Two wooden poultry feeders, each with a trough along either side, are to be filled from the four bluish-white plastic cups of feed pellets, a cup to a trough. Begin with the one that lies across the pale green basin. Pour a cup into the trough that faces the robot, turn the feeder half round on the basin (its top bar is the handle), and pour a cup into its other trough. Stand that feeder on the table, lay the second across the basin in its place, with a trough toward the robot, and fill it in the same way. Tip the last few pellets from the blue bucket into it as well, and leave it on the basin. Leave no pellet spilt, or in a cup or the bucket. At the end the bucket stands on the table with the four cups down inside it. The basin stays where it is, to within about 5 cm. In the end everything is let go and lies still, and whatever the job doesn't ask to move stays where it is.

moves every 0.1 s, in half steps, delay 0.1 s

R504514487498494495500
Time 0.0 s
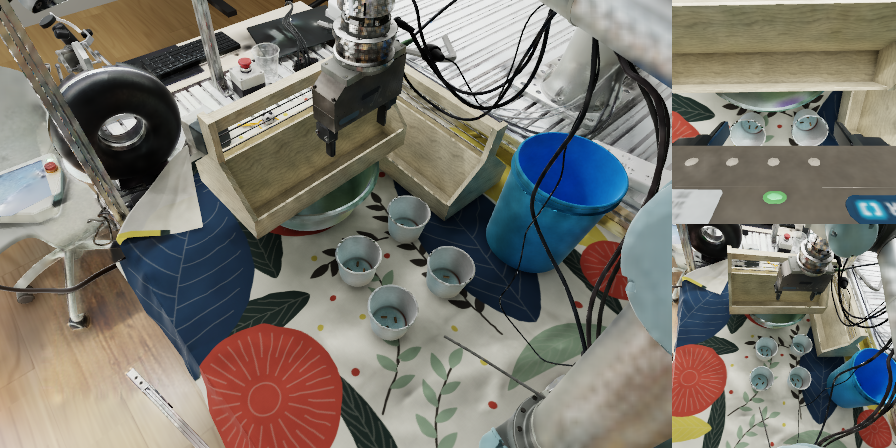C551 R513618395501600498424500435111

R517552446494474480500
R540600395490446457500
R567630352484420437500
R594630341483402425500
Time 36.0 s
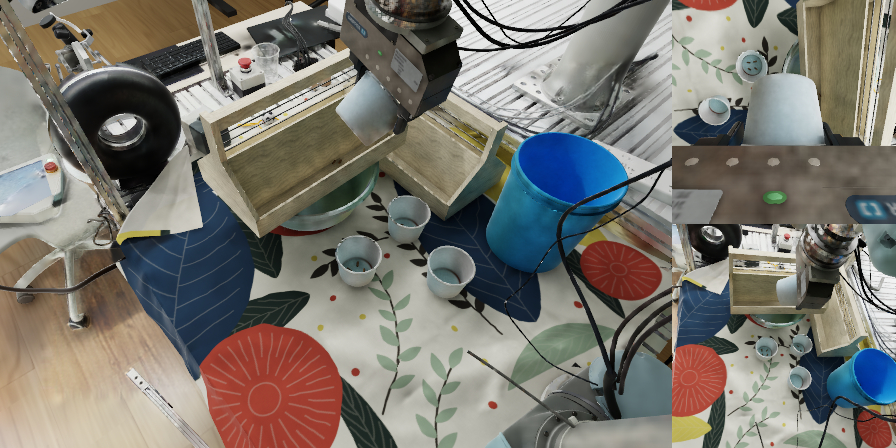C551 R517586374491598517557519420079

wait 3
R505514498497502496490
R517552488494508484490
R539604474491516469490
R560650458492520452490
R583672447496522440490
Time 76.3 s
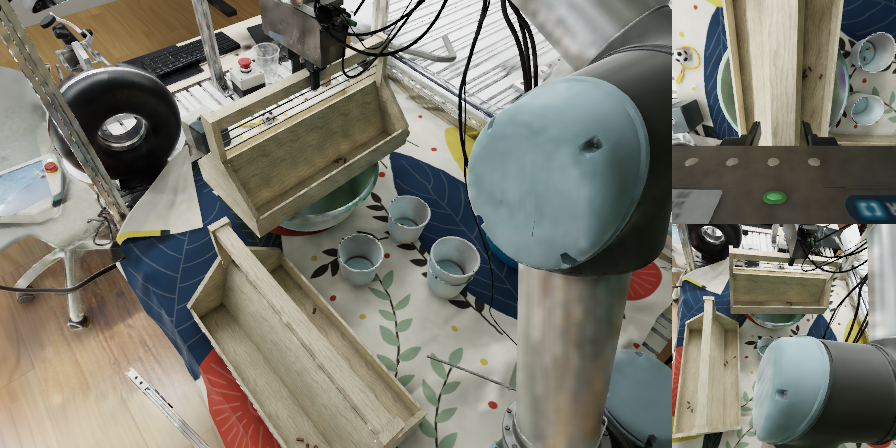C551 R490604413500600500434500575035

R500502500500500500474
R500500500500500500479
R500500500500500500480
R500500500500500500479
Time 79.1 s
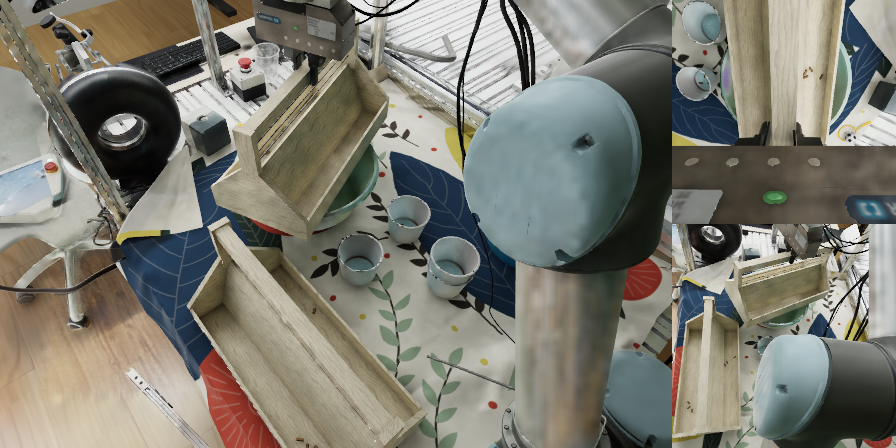C551 R490602413500600500587500451022

R500494500500550500490
R502494501500540500490
R502500501500520500490
R502502501502510501490
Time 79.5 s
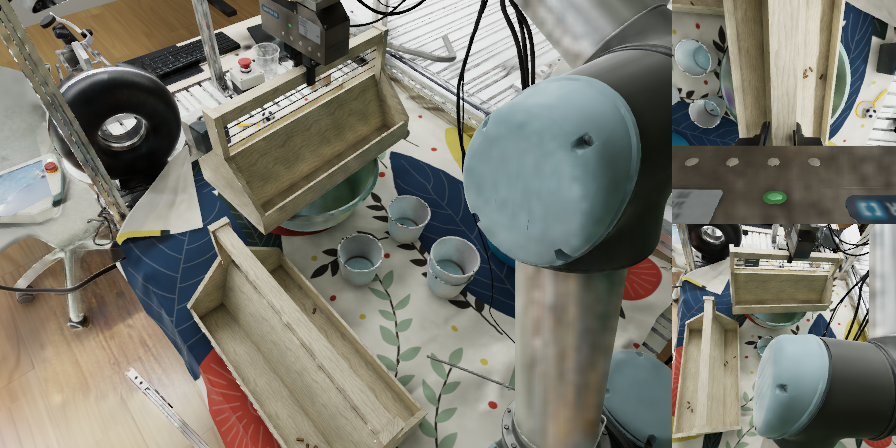C551 R490602413500600499568499426022

R500504500
R500504500
hold
hold
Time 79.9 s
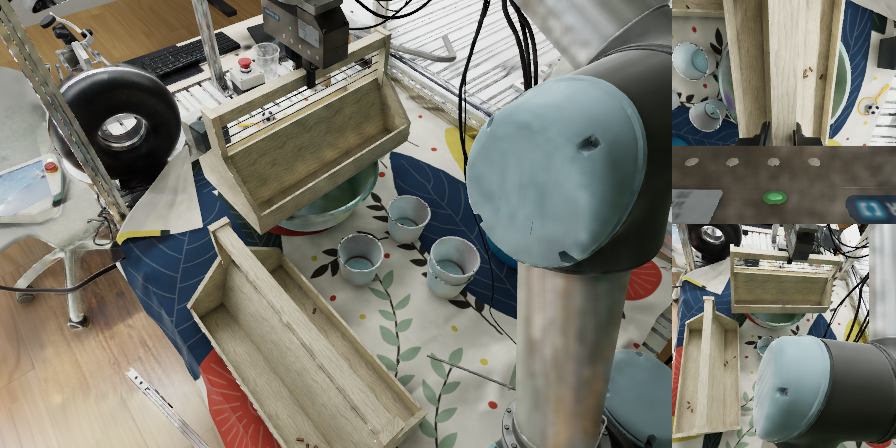C551 R490603413500600500566500425022

R500498500
R500500500
R500502500
hold
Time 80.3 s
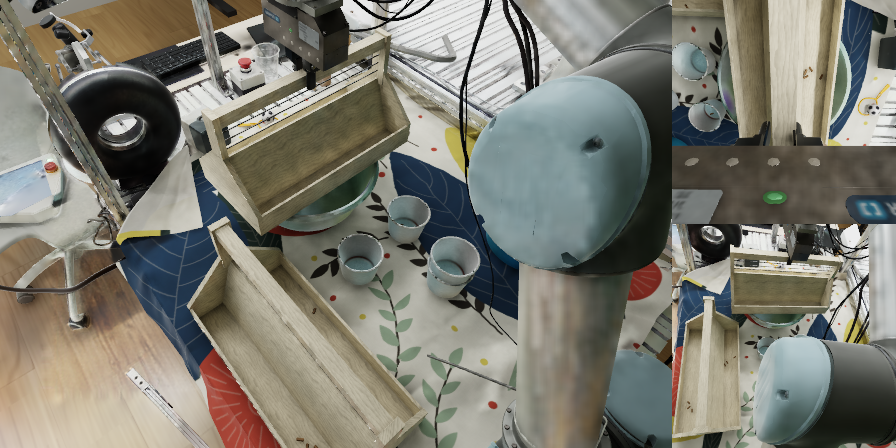C551 R490604413500600500566500425022

hold
hold
hold
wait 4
R500500500500500500540
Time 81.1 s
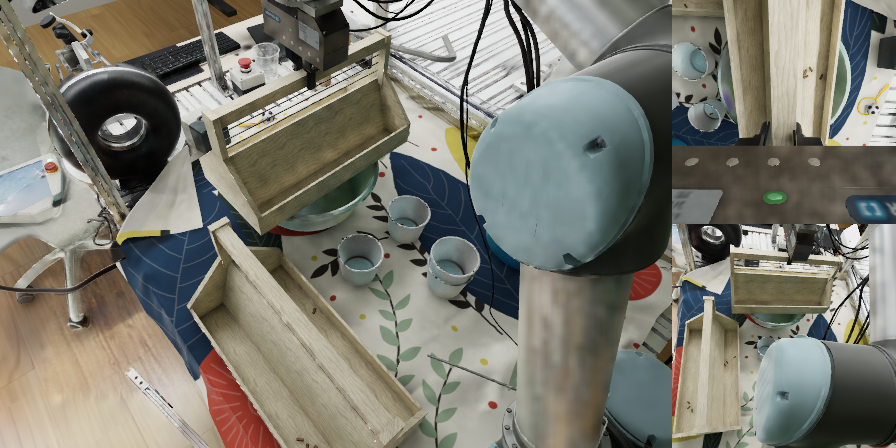C551 R490603413500600500566500425022

R500500500500500500540
R501478498499500502540
R501456498498500504540
R514442489495498515540
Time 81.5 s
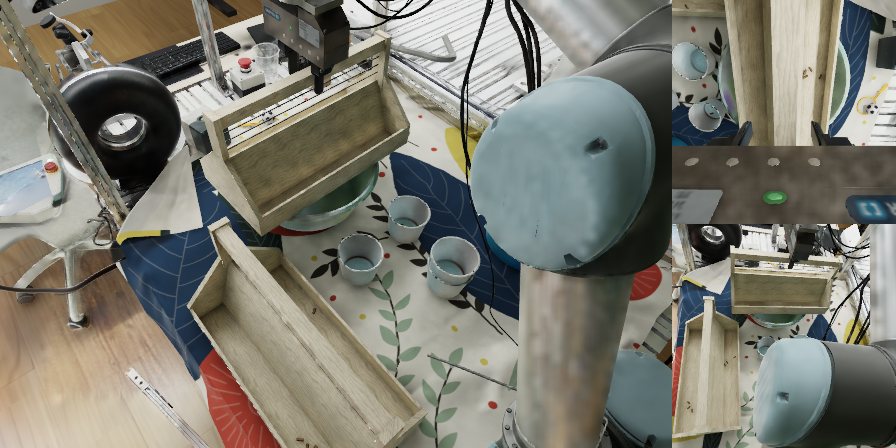C551 R490601413499600500566501425068

R527452482491496527527
R546448469492496536511
R550436464493496539500
R559428460493496539500
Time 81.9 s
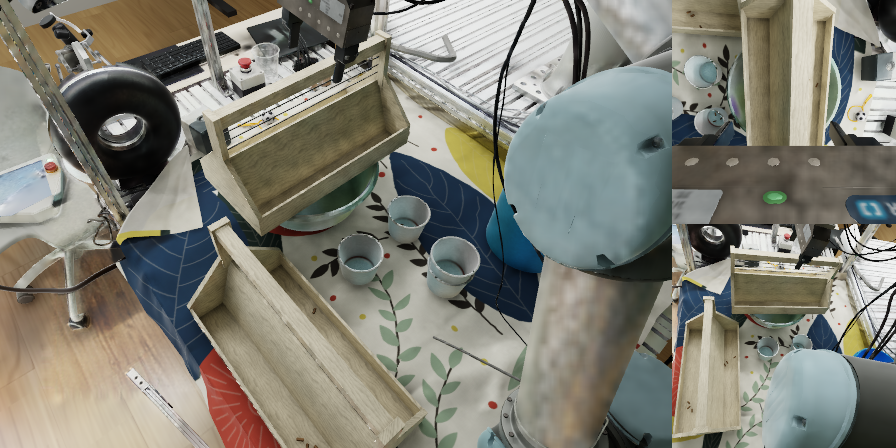C551 R495591409482598496567509426101

R563426457491496538500
R563428457492496536500
R563430457492498534500
R552440465494498526500
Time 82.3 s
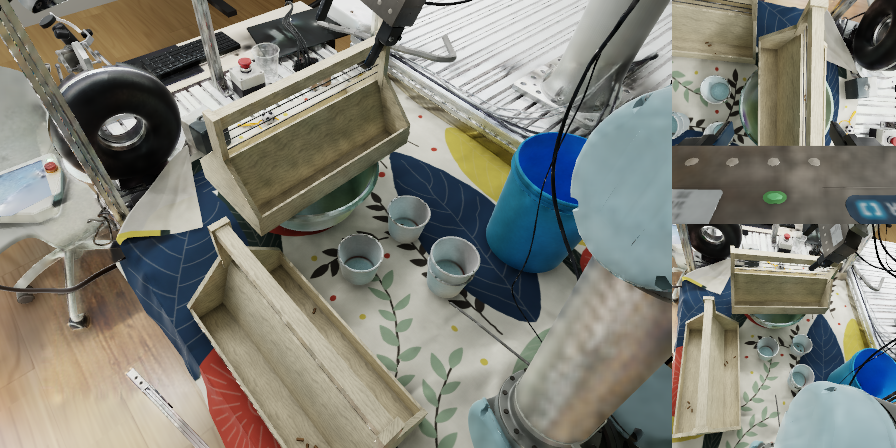C551 R506577402460591491565521427101

R543452470494498522500
R523474484497498512500
R510488494
hold
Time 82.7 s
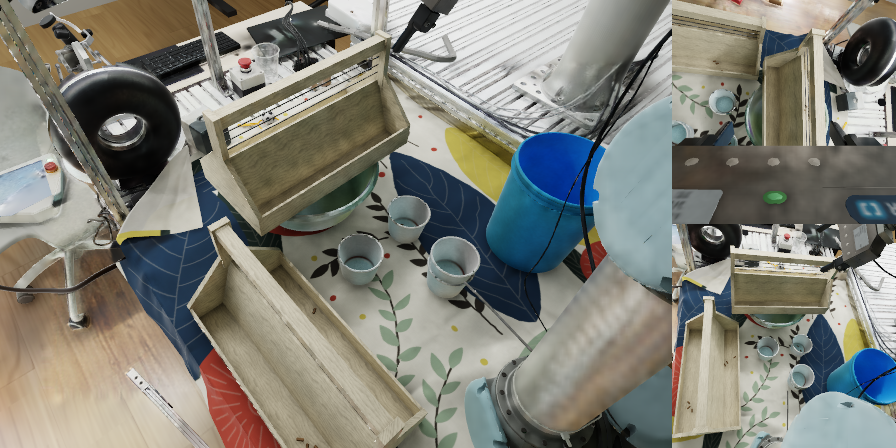C551 R513569397450586488563527427101

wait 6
R510528511496500498500
R538598536486498498500
R578690560470494499500
R614768559455492505500
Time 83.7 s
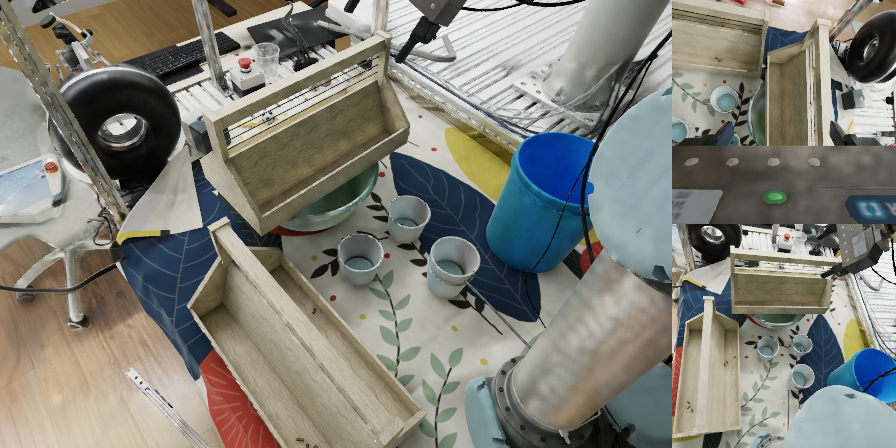C551 R516579400450585483564522426101

R584690534469496505500
R592702507466496510500
R598712476464496516500
R585688475466496515500
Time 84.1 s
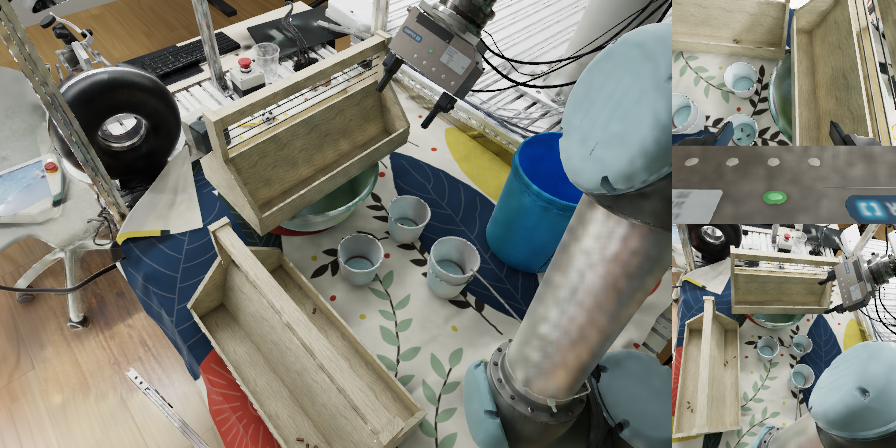C551 R533618406448577463566508425101

R569652453470498517500
R555624446476500517500
R555626440473500518500
R525554472489502508500
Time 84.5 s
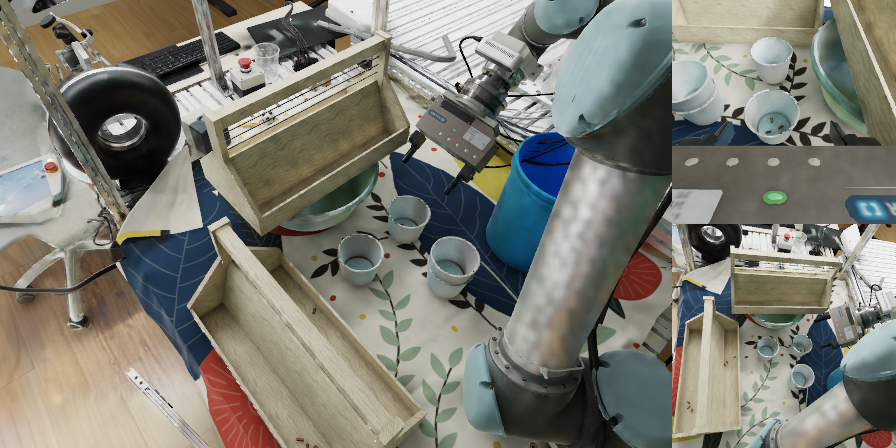C551 R546648397441561448566500425101

R507512495
hold
hold
hold
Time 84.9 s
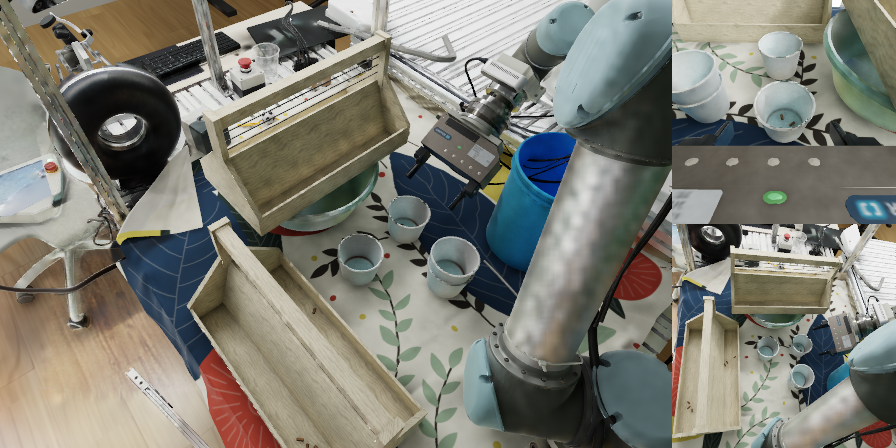C551 R548653394439558446566499425101

R478518485
R440556449
R422572431
R448548451
R483514485
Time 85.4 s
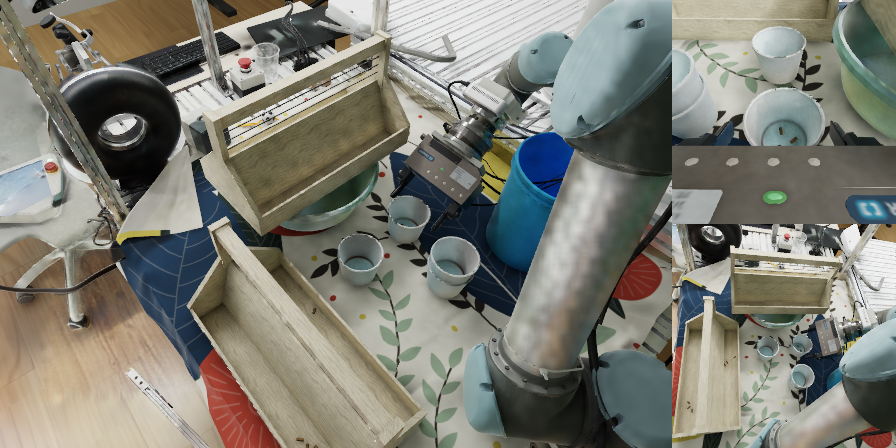C551 R539661387439558446566500425101

hold
hold
hold
R500500500500498500460
R500500500500498500460
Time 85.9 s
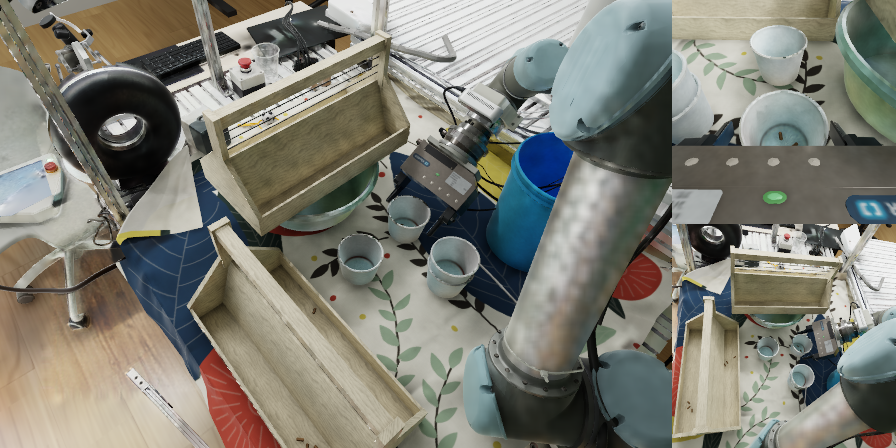C551 R538662386439559447566500425096

R500500500500500500460
R501502498499500502460
R500502500499500502460
R500500500500500500460
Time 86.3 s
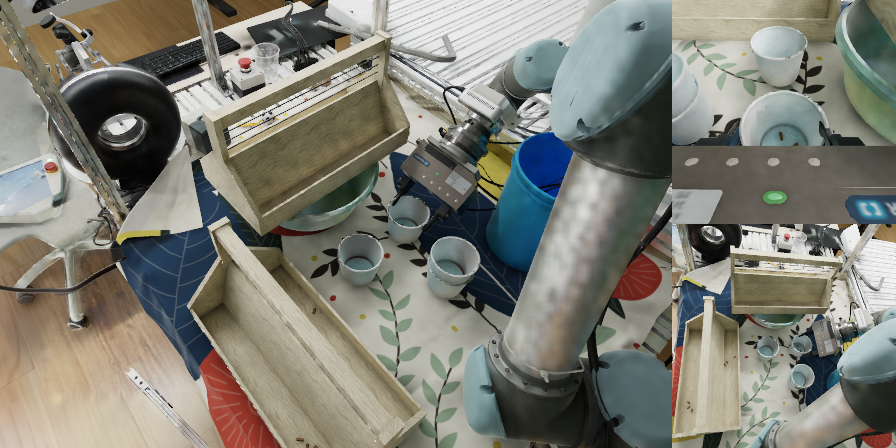C551 R538662386439558446566500425079

R502502501
hold
hold
hold
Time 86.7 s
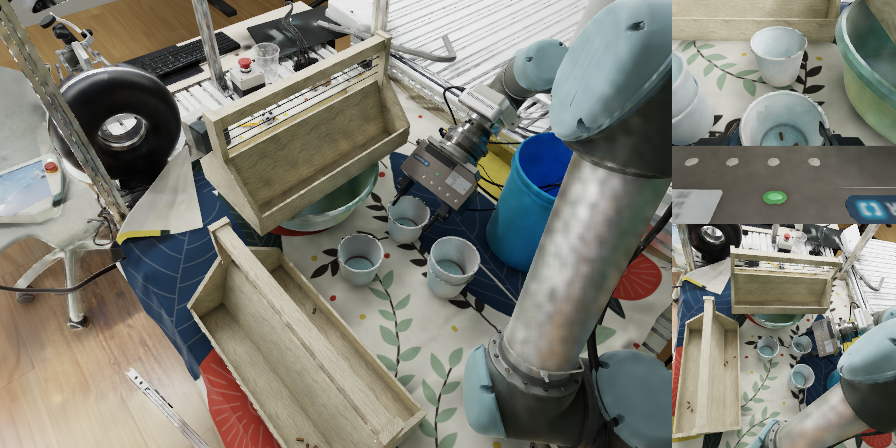C551 R538662386439558446566500425079

R499478502500506496490
R498454504497512492490
R488426512493522483490
R480418519488528479490
R466414528486532473490
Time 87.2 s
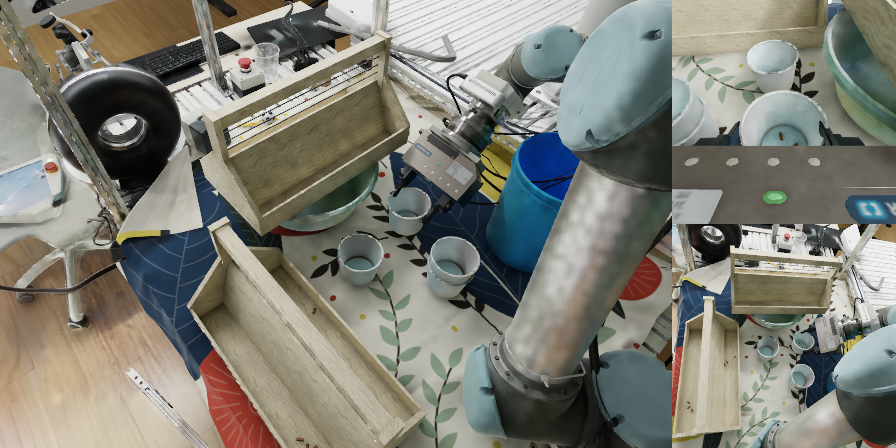C551 R537654387438561450558493419079

R463418531484532474490
R459422534482532473490
R459424534481530475490
R460430532478530476490
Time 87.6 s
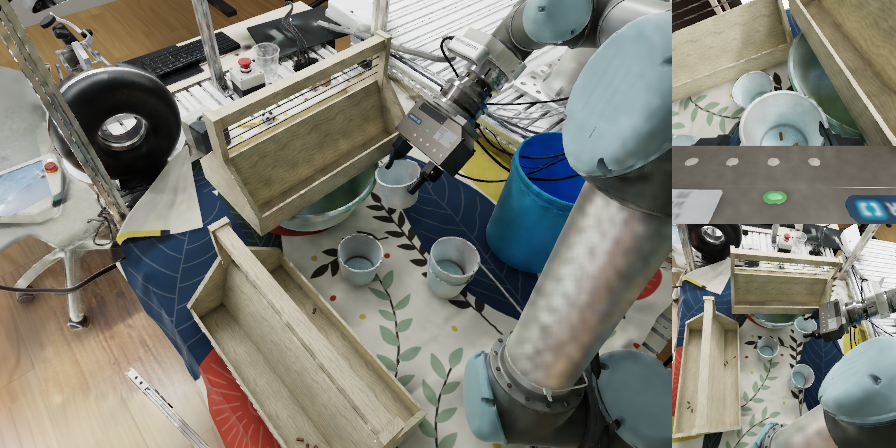C551 R530640392439566456539476411079

R461434530478530476490
R467444526476530477490
R471448524476530477490
R475458519472528480490
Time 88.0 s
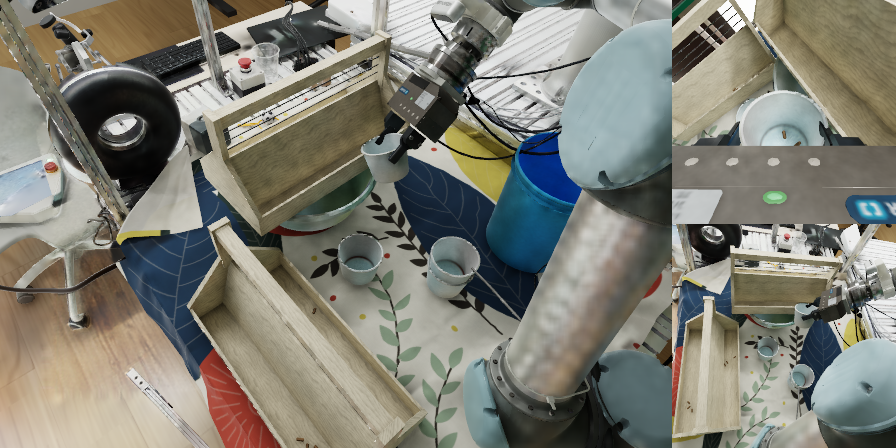C551 R524628397441569458517459410079

R476462517472528480490
R479470516470528483490
R481472515470528483490
R484480515468528484490
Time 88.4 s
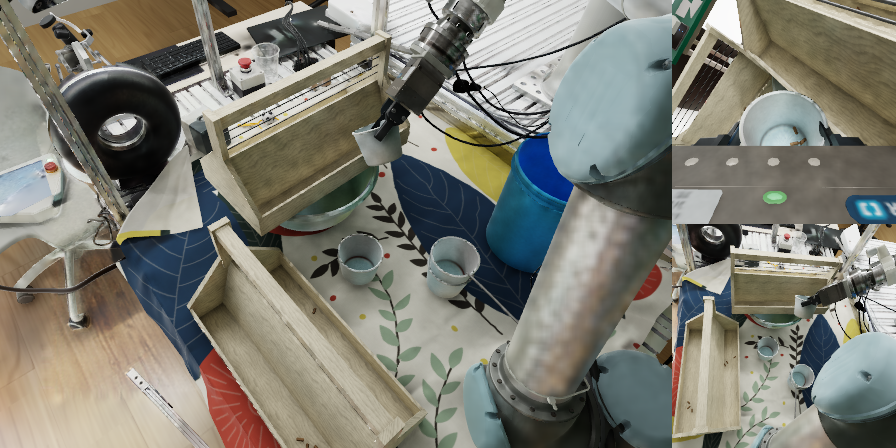C551 R520621401441568456495443418079

R485482513468528484490
R486490511467528486490
R484492510468528489490
R486498511465526490490
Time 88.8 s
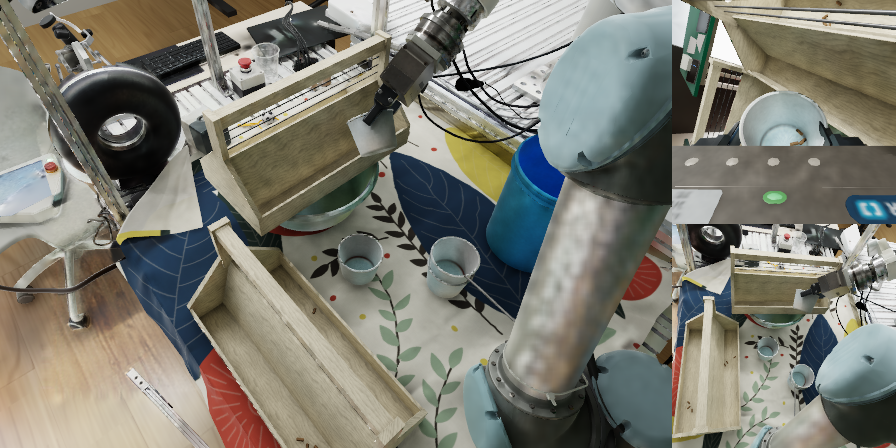C551 R517618403439564453476429434079

R485498513465528490490
R487500514466528492490
R488500512465528494490
R488502512464526496490
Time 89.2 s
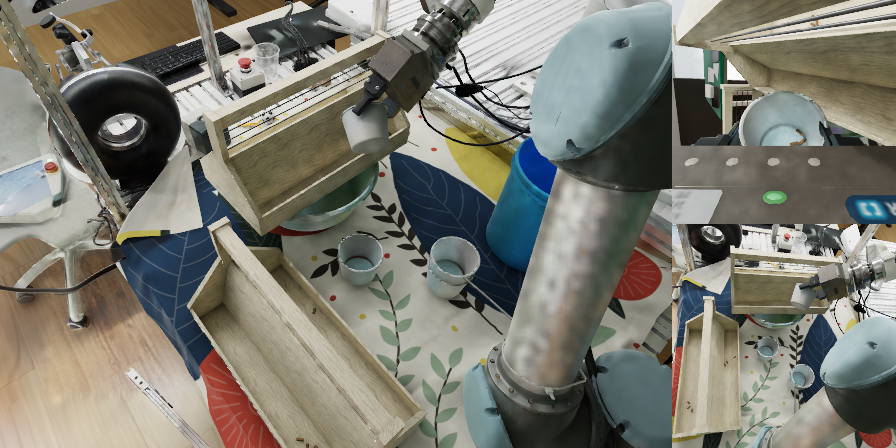C551 R515618405435557451462419456079

R488504512464526496490
R487502514465526499490
R488502512464528501490
R488502512462528501490
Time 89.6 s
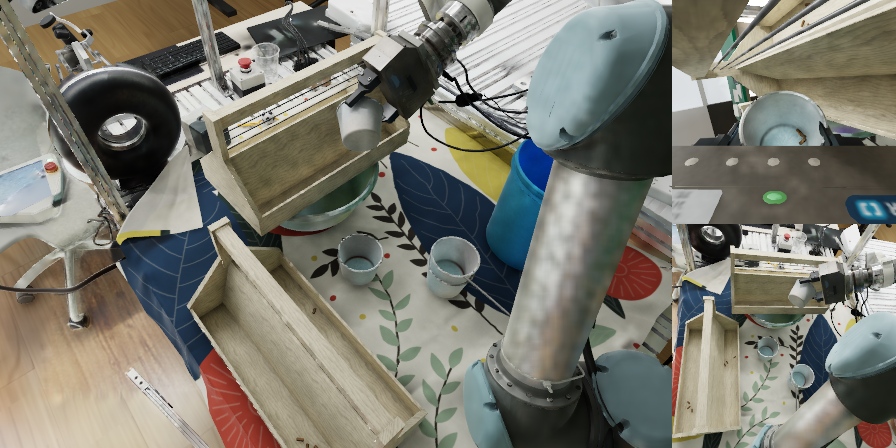C551 R512618407427548451455412481079

R489502510463528502490
R489500508462526504490
R492500507463526507490
R495500506463526509490
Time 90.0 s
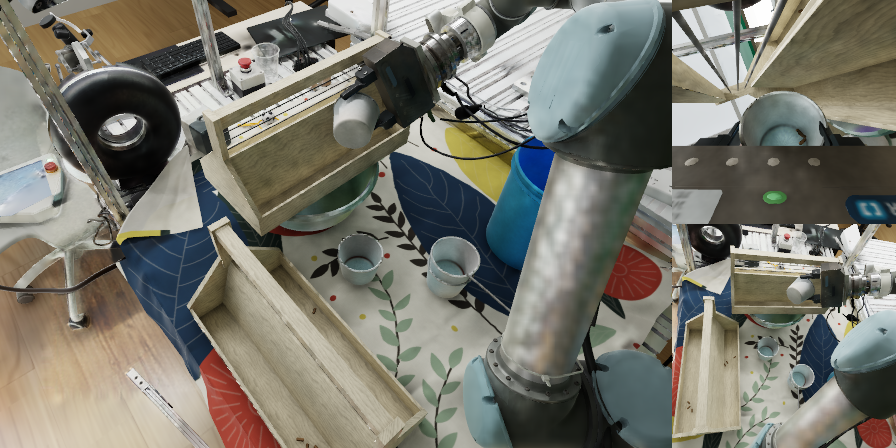C551 R510618408418535454456411510079

R497500505464528509490
R498500504463522511490
R499498502461516512490
R499498502460506514490
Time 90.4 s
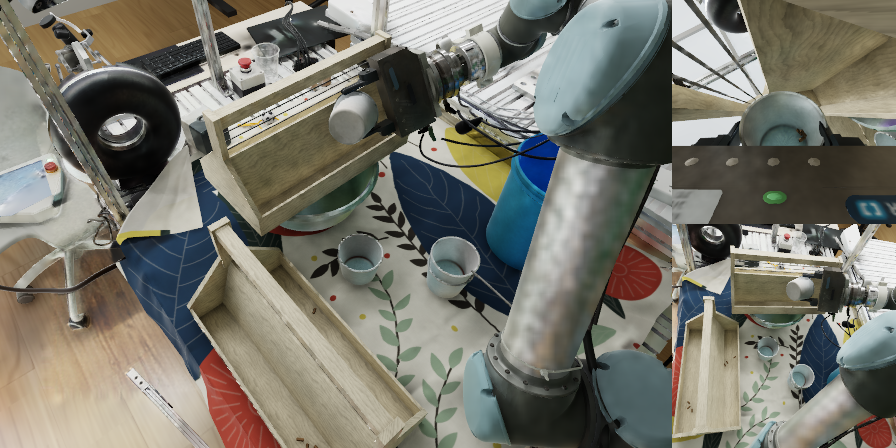C551 R509618409410520461465414536079

R501498503460502514490
R501500503467500513490
R501500503473500509490
R501500503485500504490
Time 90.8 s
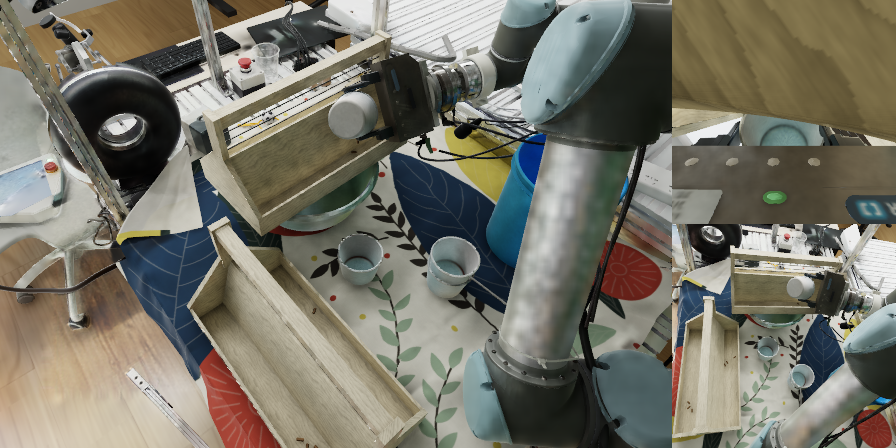C551 R509617409408503460473422556079

R501500503495500502490
R503486493506498505490
R504472487513498511490
R508450469520498514490
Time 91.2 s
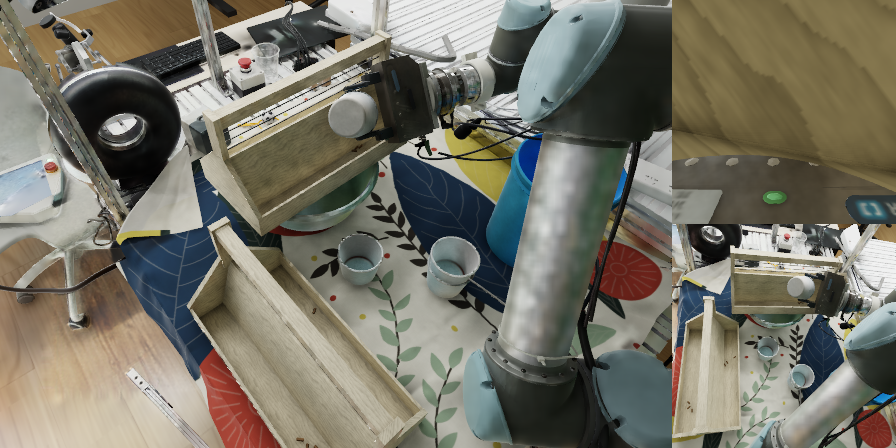C551 R509616408409499460475423558079

R510438456525498517490
R511432445527498517490
R511436445523496516490
R508460464514498509490
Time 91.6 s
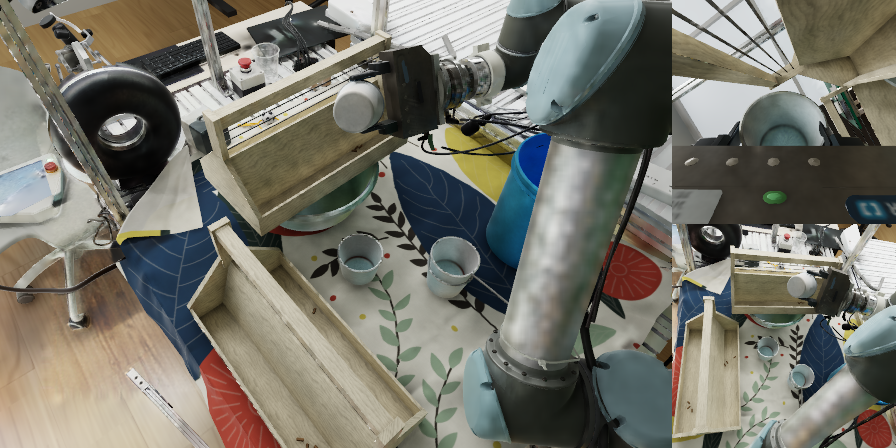C551 R511606401409496458482413546079

R506482483505498503490
hold
hold
hold
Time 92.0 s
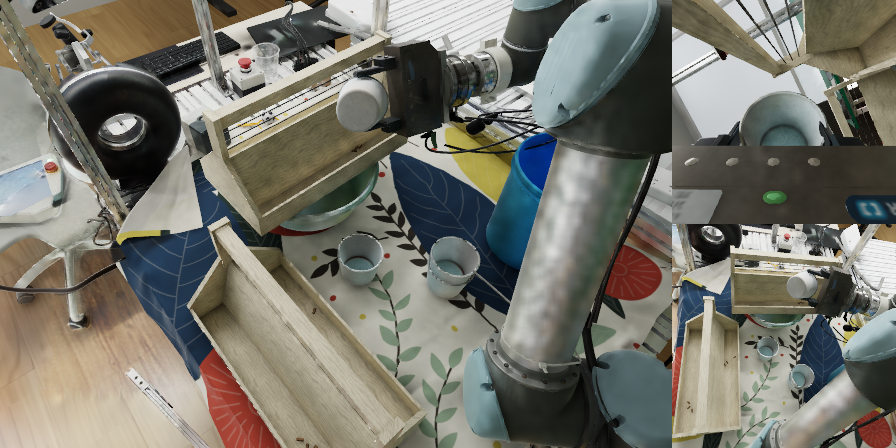C551 R511602397410496457484411542079

hold
R500500496505500503490
R498508486518498504490
R498518468534496508490
R496532449553492510490
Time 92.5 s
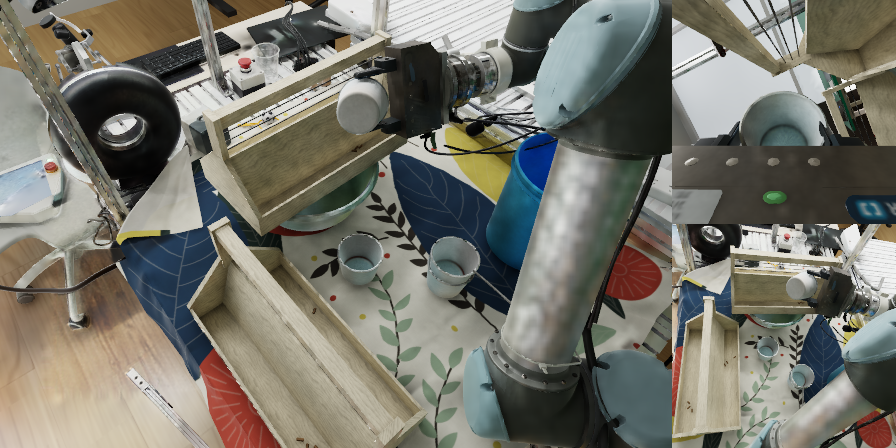C551 R512603396410497456485408536079

R494542435569490513490
R494552426582486515490
R497560423591482517490
R498570421598478518490
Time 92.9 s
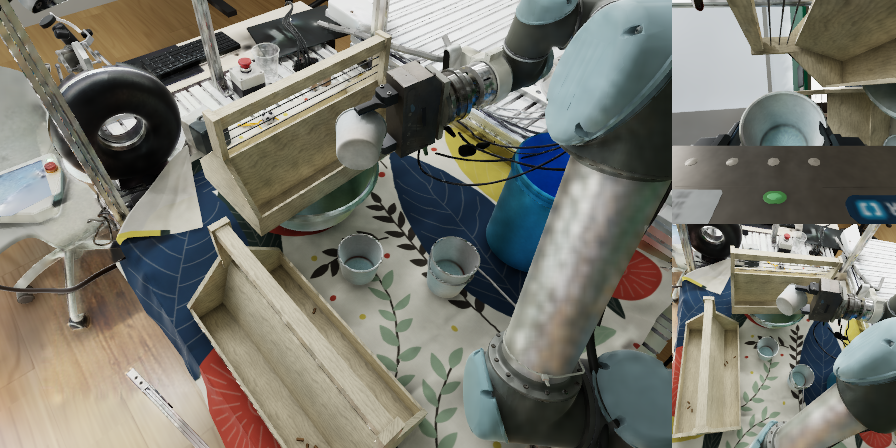C551 R511611385413510452492401493079

R501576425601474520490
R501578429603470521490
R504578437604466519490
R504578446600466517490
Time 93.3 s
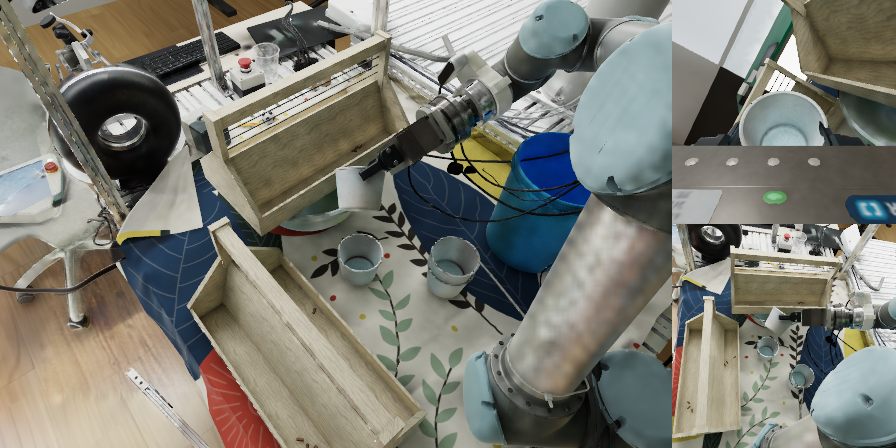C551 R511624372418531451510425435079

R506574456592466516490
R506566465582468513490
R506556474573470511490
R505546480561474507490
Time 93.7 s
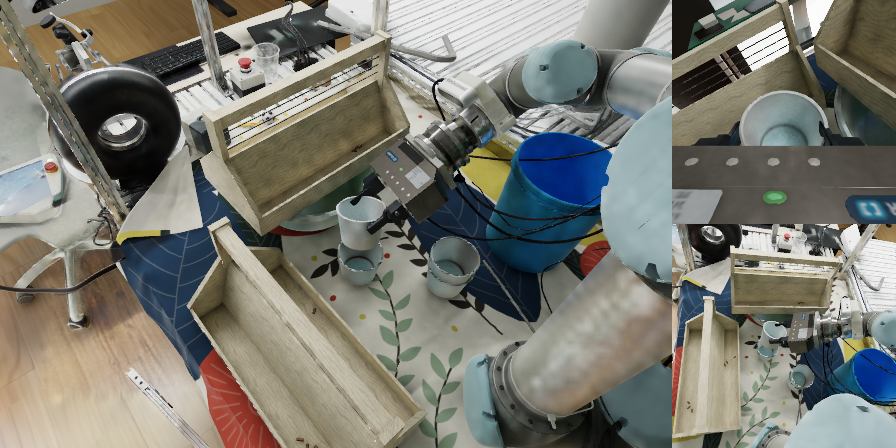C551 R512637365424550459532473409079

R504534487547478505490
R501520489530486503490
R501508494513494502490
R499502497
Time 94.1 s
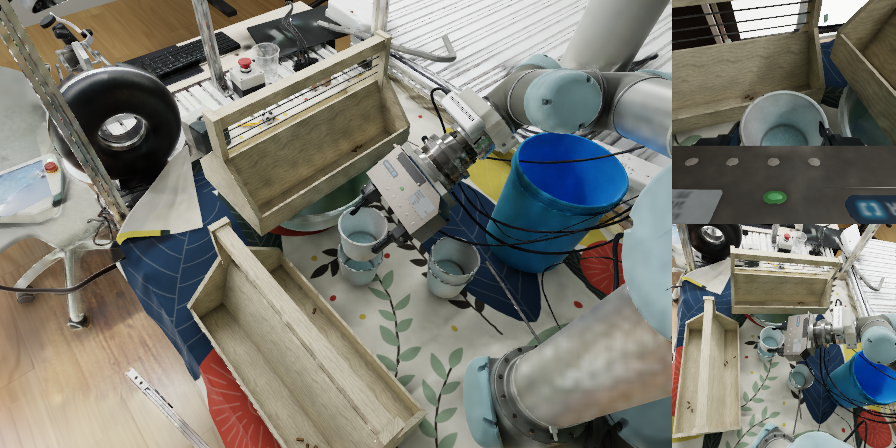C551 R513643362427559465543499410079

hold
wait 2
R500524500
R500566500
R499584497
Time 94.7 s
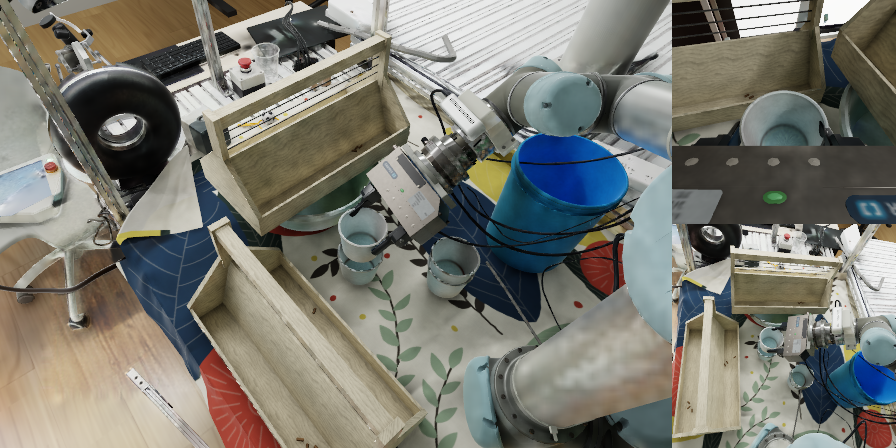C551 R513645362427559465543500410079

R499554497
R499518497
R500500500
hold
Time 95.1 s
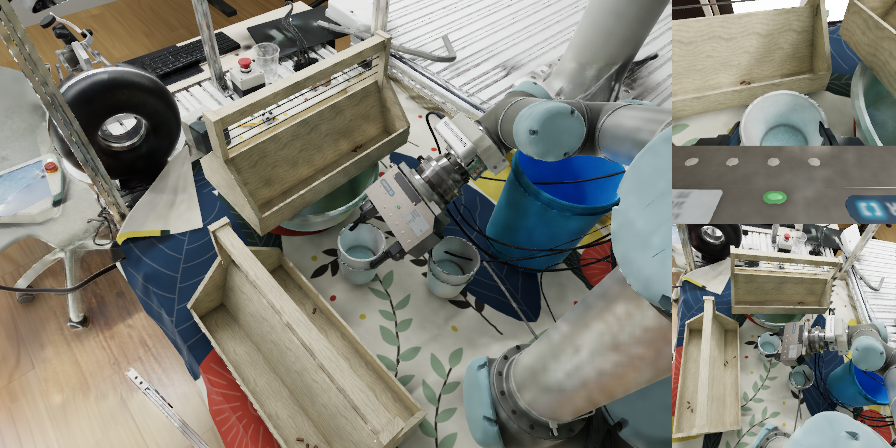C551 R513654362427559465543500410079

hold
R500500500500500500525
R500500500500500500525
R500468500501500498521
R502438501502498496505
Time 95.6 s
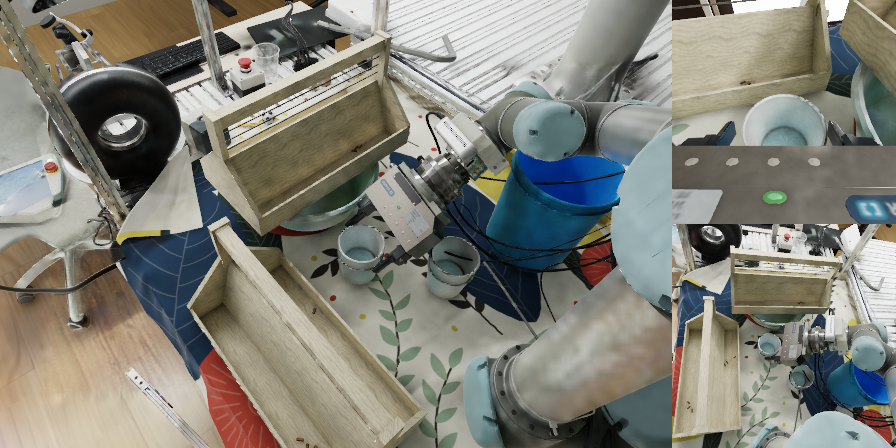C551 R513653362427559465543500410099

R520414510508494484500
R538418514516490472500
R557418521521488461500
R564416524523488462500
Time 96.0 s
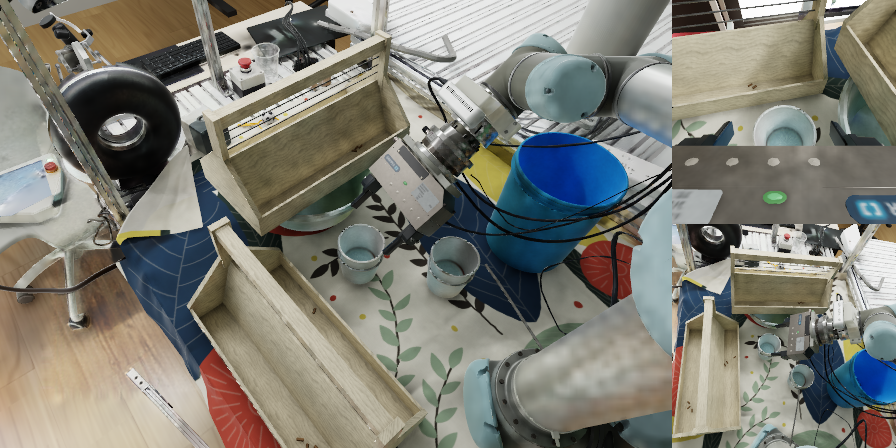C551 R517640364436568466547500412102

R575414529521486461500
R580412532521486461500
R585412532521486461500
R584414534520488463500
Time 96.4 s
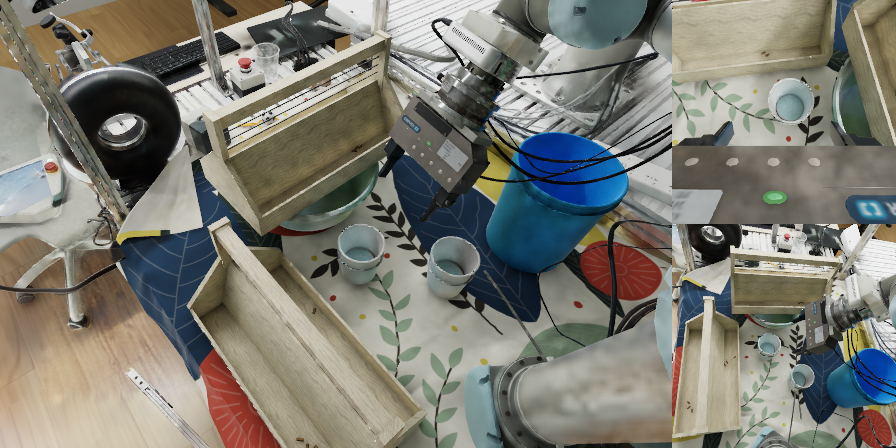C551 R531624369457586471554499416102

R573426528517490470500
R559440524514492476500
R534468512508496488500
R513486504503498495500
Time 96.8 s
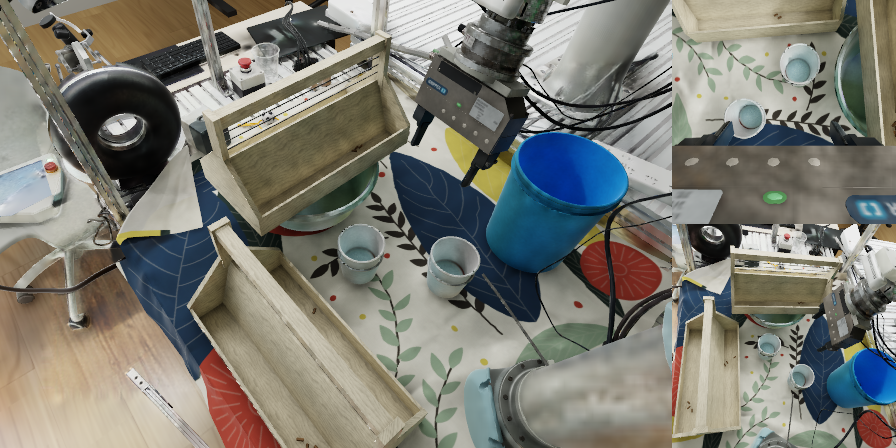C551 R543612374475594479558497419102

hold
hold
hold
hold
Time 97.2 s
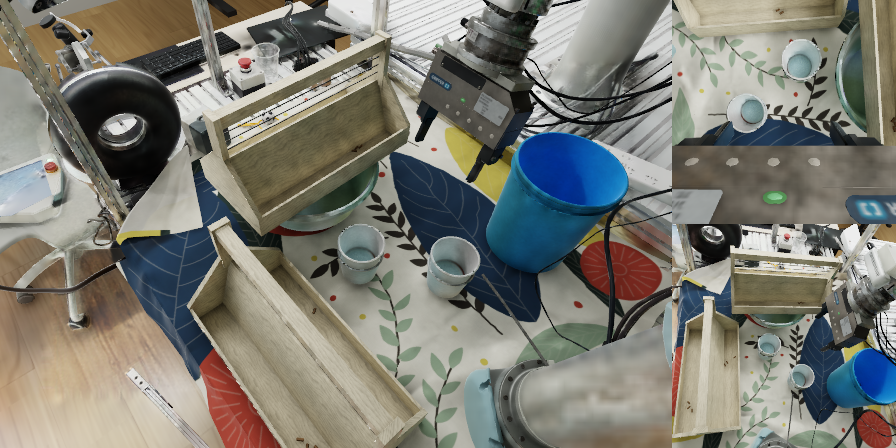C551 R544611374476595479559497419102

R552512536509498491500
R667532605525492472500
R782544656536486453500
R718532609524490463500
R656514564513494473500
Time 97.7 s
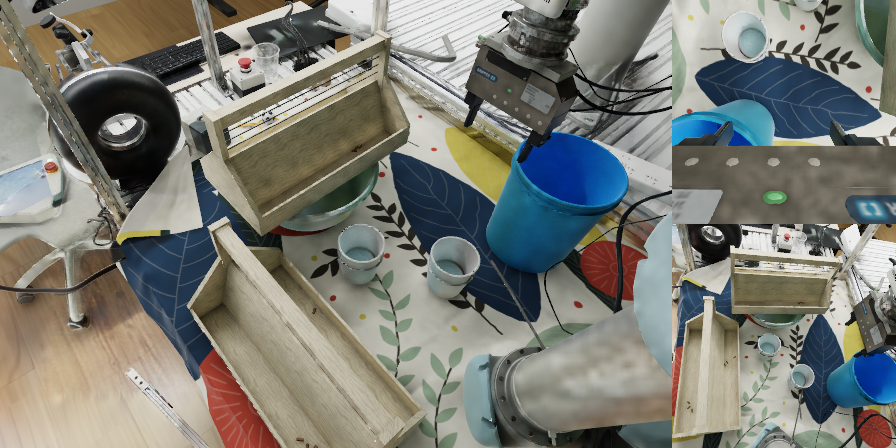C551 R574616392494600492563498422102

R557504521505500489500
R546504515503500493500
hold
hold
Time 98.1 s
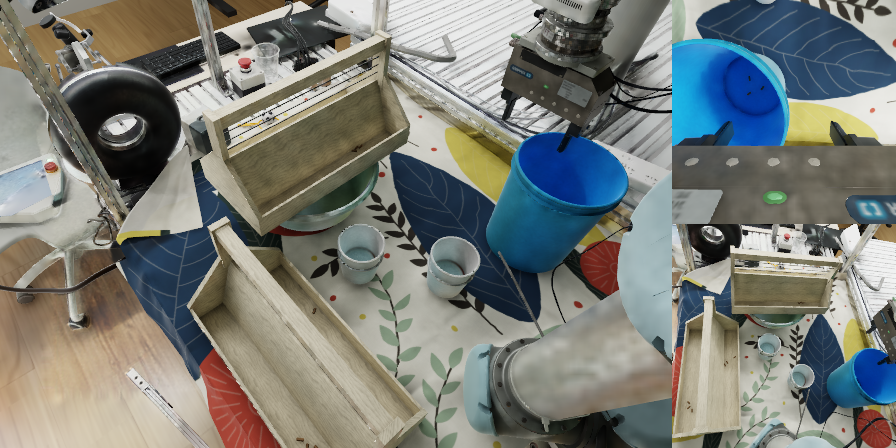C551 R588617398503600497563496423102

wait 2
R502526501
R501572503
R501590503
R500560500
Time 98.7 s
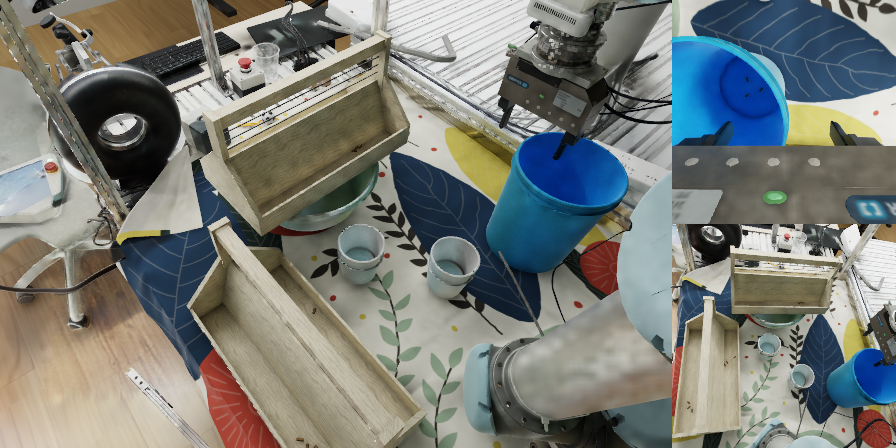C551 R588624398503600496563496423102

R500520500
hold
hold
hold
R500500500500500500460
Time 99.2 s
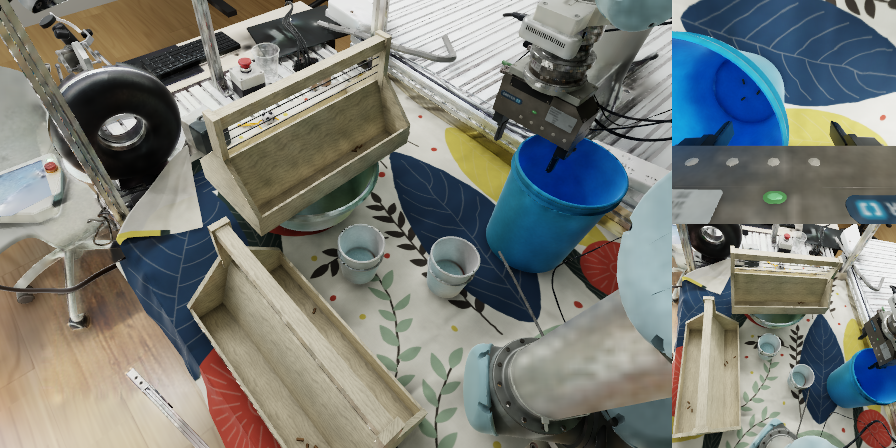C551 R588629398503600496563496423102

R500500500500500500460
R500500500500500500460
R500500500500500500460
R500500500500500500460
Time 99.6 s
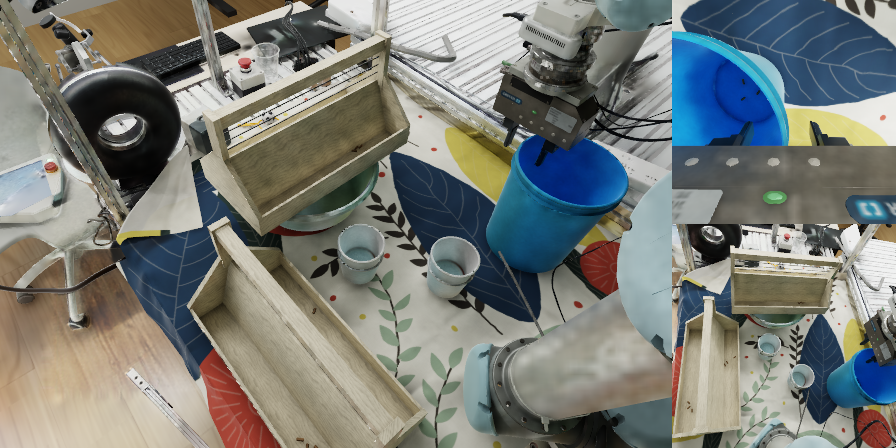C551 R588629398503600496563496423051

R500500500500500500460
R500500500500500500473
R500500500500500500490
hold
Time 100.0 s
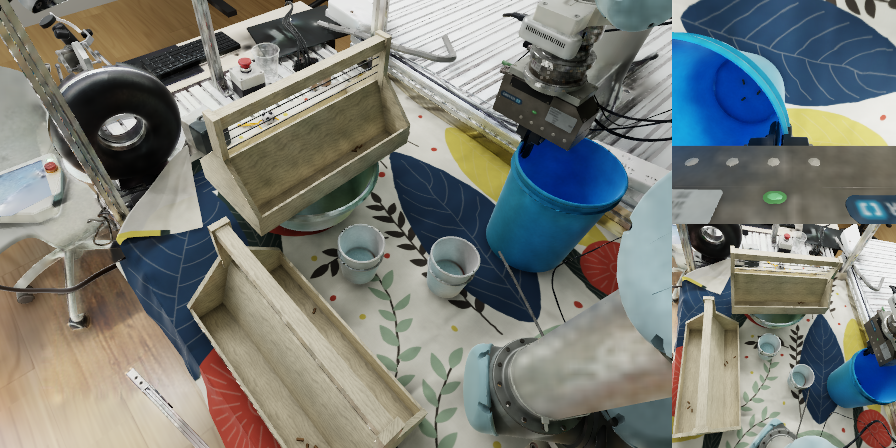C551 R588629398503600496563496423003

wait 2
R493470501
R485440504
R463406511505500503499
R446398516511500505499
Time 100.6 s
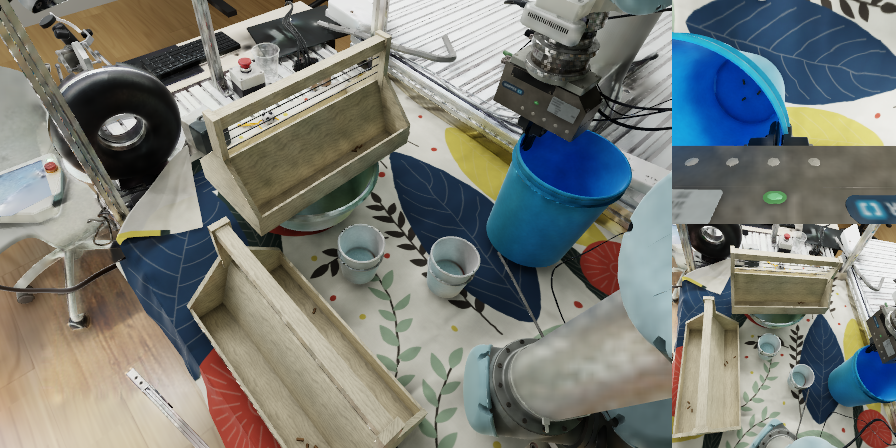C551 R586623398502600497563496422003

R431392520516500508499
R428390521518500509499
R423392521519500511499
R423392523521500512499
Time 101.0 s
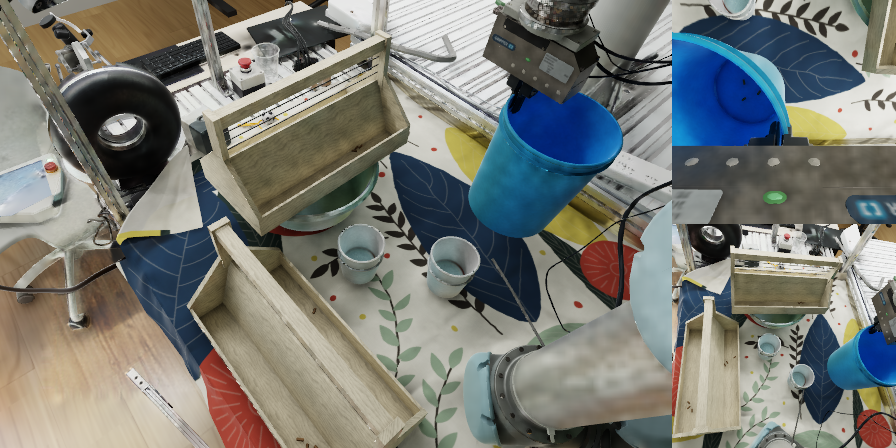C551 R575604402498600506563506422003

R419394521523500513499
R421394522523500513499
R418394523524502514499
R417394524526502515499
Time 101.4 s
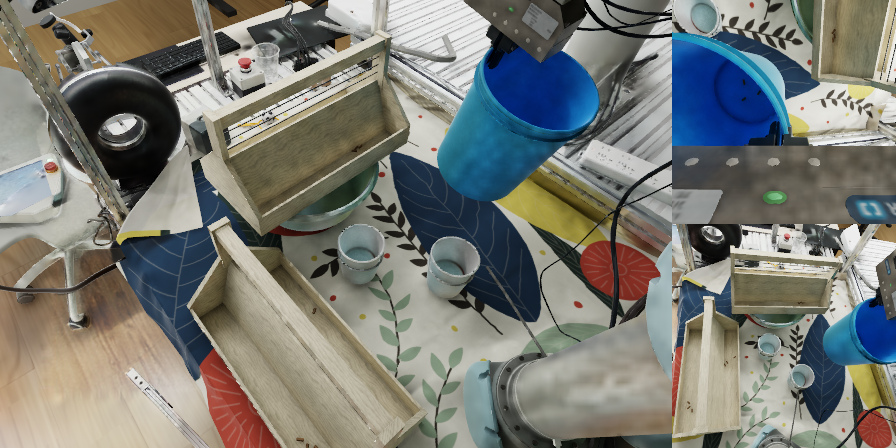C551 R560586406490598519561521424003

R415396524528502516499
R416394522530500517499
R416394522530500517499
R416396522530500517499
